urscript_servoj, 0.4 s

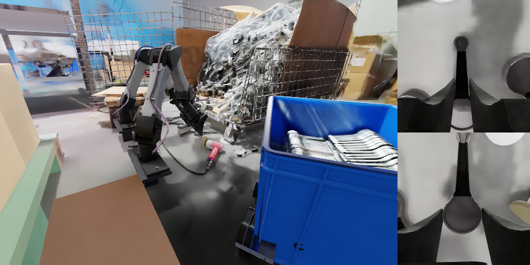R joints 42 122 69 -15 32 46, 354 12 52, 58 -18 -79, -19 -98 8, 55. L joints 2 117 49 12 9 13, 394 217 23, 56 -13 -82, -23 -97 0, 20. Camera -128 -780 438, 47 79 -39, 86 -51 0
servoj([0.7400, 2.1337, 1.2050, -0.2652, 0.5538, 0.7979]) # right
rq_move(94) # right
servoj([0.0356, 2.0448, 0.8514, 0.2168, 0.1515, 0.2192]) # left
rq_move(196) # left

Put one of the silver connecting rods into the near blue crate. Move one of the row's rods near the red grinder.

servoj([0.6129, 1.7578, 1.2586, -0.6367, 0.5795, 0.8426]) # right
rq_move(212) # right
servoj([-0.1353, 1.7978, 0.8777, -0.0366, 0.0261, 0.0296]) # left
rq_move(255) # left
